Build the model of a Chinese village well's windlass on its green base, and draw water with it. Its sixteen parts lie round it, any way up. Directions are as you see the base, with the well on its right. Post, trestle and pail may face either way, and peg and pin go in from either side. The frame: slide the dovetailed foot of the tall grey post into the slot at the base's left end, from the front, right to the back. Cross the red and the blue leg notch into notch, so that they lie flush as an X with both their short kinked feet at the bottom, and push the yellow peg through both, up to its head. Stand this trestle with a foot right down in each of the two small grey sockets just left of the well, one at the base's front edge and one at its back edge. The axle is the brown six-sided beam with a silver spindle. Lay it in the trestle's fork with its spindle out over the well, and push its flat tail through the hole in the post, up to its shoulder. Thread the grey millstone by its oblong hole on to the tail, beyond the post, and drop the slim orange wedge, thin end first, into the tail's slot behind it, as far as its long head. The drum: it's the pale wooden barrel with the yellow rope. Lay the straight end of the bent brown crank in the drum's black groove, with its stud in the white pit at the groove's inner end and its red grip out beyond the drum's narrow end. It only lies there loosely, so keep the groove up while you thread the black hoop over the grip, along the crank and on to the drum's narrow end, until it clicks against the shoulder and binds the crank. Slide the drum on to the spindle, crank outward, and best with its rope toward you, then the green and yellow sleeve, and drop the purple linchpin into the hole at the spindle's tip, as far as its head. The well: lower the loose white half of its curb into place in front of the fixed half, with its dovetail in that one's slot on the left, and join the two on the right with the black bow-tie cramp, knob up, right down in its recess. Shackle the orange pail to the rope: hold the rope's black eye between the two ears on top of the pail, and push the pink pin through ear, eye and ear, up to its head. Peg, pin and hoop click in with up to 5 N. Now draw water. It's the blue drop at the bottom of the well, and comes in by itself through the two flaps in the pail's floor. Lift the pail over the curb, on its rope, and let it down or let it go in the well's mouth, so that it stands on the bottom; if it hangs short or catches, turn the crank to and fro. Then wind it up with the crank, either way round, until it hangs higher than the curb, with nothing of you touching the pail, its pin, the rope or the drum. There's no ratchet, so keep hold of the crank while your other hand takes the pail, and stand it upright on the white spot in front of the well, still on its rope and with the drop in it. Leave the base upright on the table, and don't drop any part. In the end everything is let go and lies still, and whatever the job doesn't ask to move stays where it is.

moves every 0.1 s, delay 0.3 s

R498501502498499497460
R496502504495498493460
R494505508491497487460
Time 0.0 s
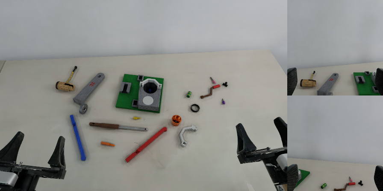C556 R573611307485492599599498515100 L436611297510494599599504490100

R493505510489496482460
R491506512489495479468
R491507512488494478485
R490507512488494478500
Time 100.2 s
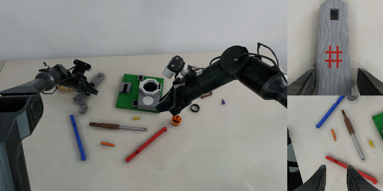C556 R510618324431573500538535585028 L438676381523589540587500451054

hold
L499499501501500500474
L499499501501500500474
L500500500500500500487
L500500499500500500488
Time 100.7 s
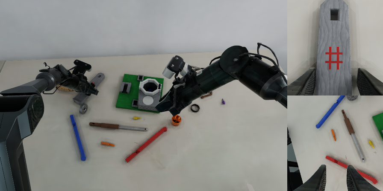C556 R510618324431573500538535585028 L438676381523588541587500451041

L499500499500500500488
L499500500500500500488
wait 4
L500490500
L501479499
L501466498503501505490
L500454498507502509490
L501458498511504514490
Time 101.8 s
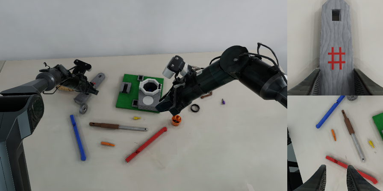C556 R510618324431573500538535585028 L439675381523588541587500451040

L503468497514505517490
L508479496516507517490
L511484495517508516490
L517483495518511513490
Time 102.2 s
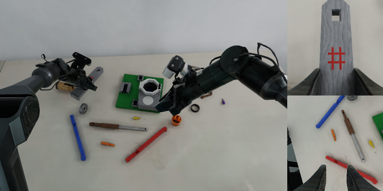C556 R510618324431573500538535585028 L439664381515587547585513449040

L521481495519512511490
L525478494520515509490
L528477492520516508490
L531476489519518507490
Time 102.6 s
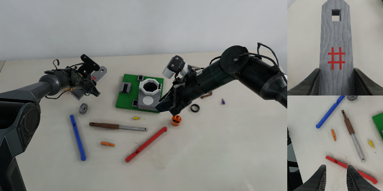C556 R510618324431573500538535585028 L443661378505581559575536444040

L532476487518519506490
L533476483517520505490
L534476481517521504490
L534477478516521503490
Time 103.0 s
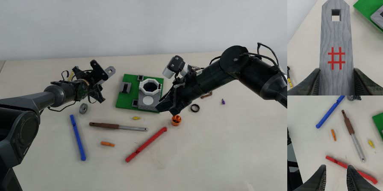C556 R510618324431573500538535585028 L451656375510569572560553440040

L534477476515521503490
L533477473515522504490
L532478471515523504490
L530479468515523504490
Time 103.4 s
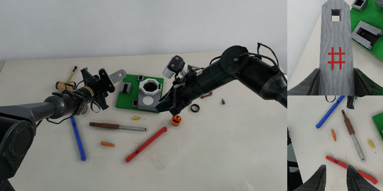C556 R510618324431573500538535585028 L461651369523558578542566438040

L530479465515523503490
L530480463515522503490
L529481461514522502490
L522484471510516501490
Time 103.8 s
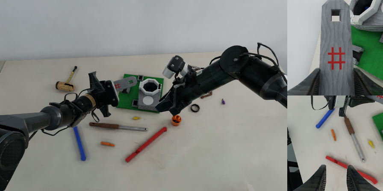C556 R510618324431573500538535585028 L470646359539549578524577440040

L520485470509516500490
L521486466510517500490
L519487468509515499490
R502499500 L519488465509516499490
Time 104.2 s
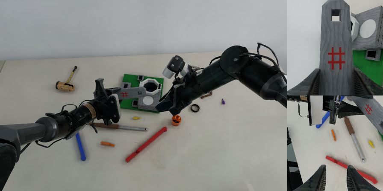C556 R510618324431573500538535585028 L478642349554541574510584446040

R503498500 L518487466508515498490
R504497500 L515489471507513499490
R497503499 L513490474506511499490
R492509499 L511491477505510498490
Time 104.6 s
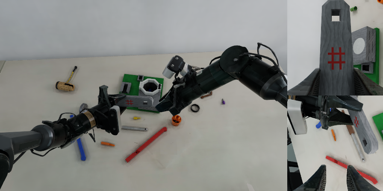C556 R510618324431573500538535585028 L484639338566534567501589454040

R490512499 L510492479504509498490
R490514499 L509493482503508498490
R492515500 L508493484503506499490
R494515500 L507494485503506499490
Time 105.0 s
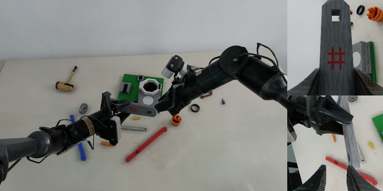C556 R509618324431572501538535586028 L487637333572531562497591458040

R495514500 L506494486503505498490
R495514500 L506494486502505498490
R495513499 L506494486502505498490
R496512499 L505495488502505499490
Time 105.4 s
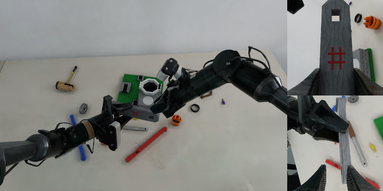C556 R506620324431572501538535586028 L488636329575530559495592460040

R498510499 L504496491502504499490
R499509499 L504496493501503499490
R500508499 L503496495
R500508499 L503496495
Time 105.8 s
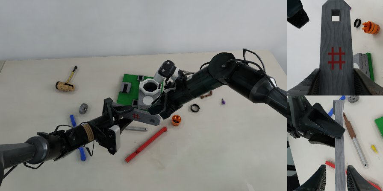C556 R504622324431572502538535585028 L489636326577528557494592462040

R500508499 L502497495
R500508499 L502497496
R501507499 L502498497
R501504500
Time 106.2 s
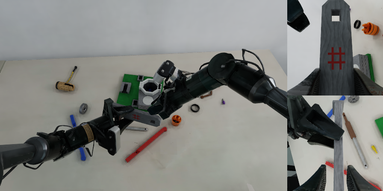C556 R504622324431572502538535585028 L490635326578528556494593463040

hold
hold
hold
hold
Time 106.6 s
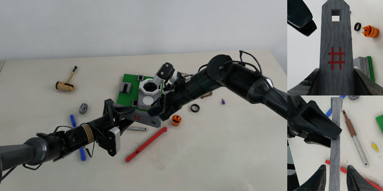C556 R504624324431573500538535585028 L490635325579527555494593463040

R496505499
R491510497499501500500
R492509497
R492509498
R492508499
R492508499
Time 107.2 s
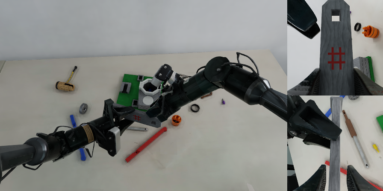C556 R503626323431573501538536585028 L490635325579527555494593463040

R494506499
R495505499
R494505499
R493506499
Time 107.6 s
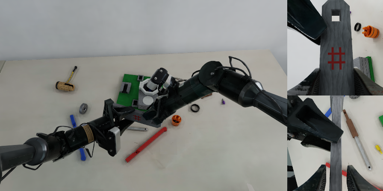C556 R501629323431573501539536585028 L490635325579527555494593463040

R493507499
R495505499
R498502500
R499501499
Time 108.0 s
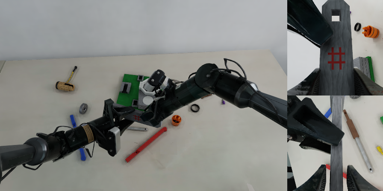C556 R499630323431573501539536585028 L490635325579527555494593463040

hold
hold
R499500499500499500479
R499500500500499500479
R500500500500500500491
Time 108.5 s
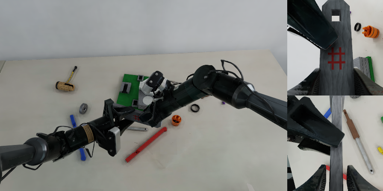C556 R498631323431573501539536585028 L490635325579527555494593463040

R500499500500500500492
R500499500500500500492
R500499500500500500492
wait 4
L500500500500500500514
L500500500500500500513
L500500501500500500509
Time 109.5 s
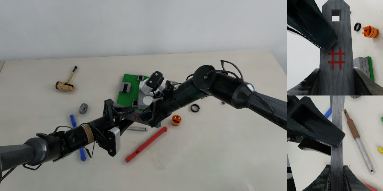C556 R498632322431573500539536585016 L490635325579527555494593463040

hold
hold
hold
hold
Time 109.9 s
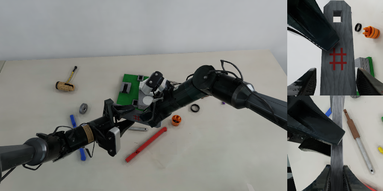C556 R498632322431573500539536585016 L490634325579527555495593463052

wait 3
L492498496
L485496492
L476494486
L471493481
L473493480
L476494481
R502499501498503501490 L485497486
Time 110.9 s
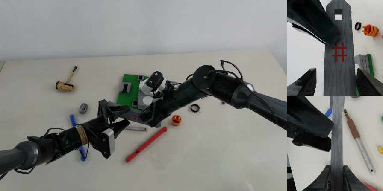C556 R498632322431573500539536585016 L484632322579527556494593463052

R504499503495506502490 L493499491
R506497503491511503490 L497501495
R508496503488515505490 L498501497
R509496503486518506490 L498501498
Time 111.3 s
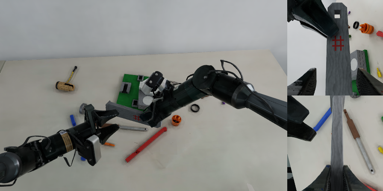C556 R498632323431573500540537584016 L479630317579527555494593464052

R510495502485519507490 L499501498
R510494503485519507490 L499501498
R511494505485519507490
R511494505485519507490
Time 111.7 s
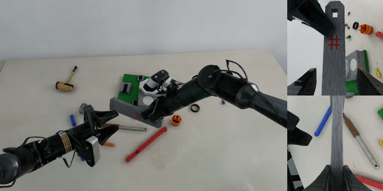C556 R500631323429570502551550570016 L478630317579527555494593463052

R511494505485519507490
R510495505484519507490
R511495505484519507490
R511495505485519508490
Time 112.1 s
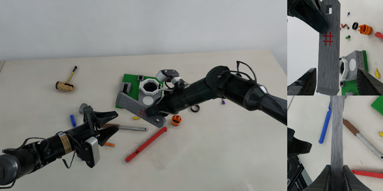C556 R503629324426567505559562552016 L478630316579527555495593463052

R511495505485519508490
R511494505485519508490 L505497505499498497477
R512494505485519508490 L510495510499496494477
R512495505484519508490 L517493517497492490488
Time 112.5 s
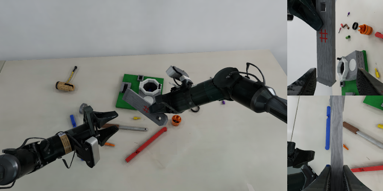C556 R506628326423563508563573528016 L478630316579526555495593463052

R512495505484519509490 L522493523495489487500
R512495505484518509490 L524495527494486486500
R513495505485518509490 L525498529493484487500
R513495505485518509490 L526505528492483489500
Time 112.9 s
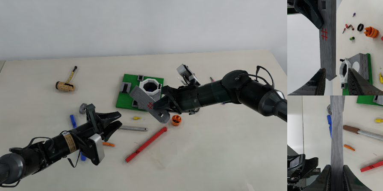C556 R509626327421560514561580502016 L482629319578522558503592461030

R512496505485517509490 L526510527491484491500
R509497504490513507490 L517510520493488494500
R508498503491511506490 L515509518496492497500
R507498502493509505490 L516508517497495499500
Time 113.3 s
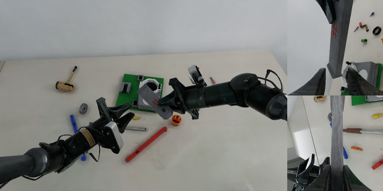C556 R512625329419556519552582477016 L490629326571515569524586456030

R508498502493509505490 L517506516498497500500
R507499502494508504490 L516506514
R506499502495506503490 L511505510
R505499501496505503490 L510505508
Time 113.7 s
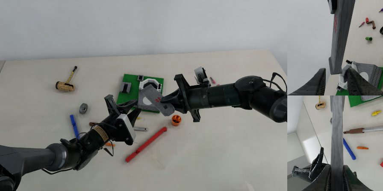C556 R514624330419554523543582462016 L495631333564516575533583454030

R505499501497504503490 L510504507
R504499500497504503490 L511504508
R504499500497504503490 L510504508
R504499500496504503490 L510504508
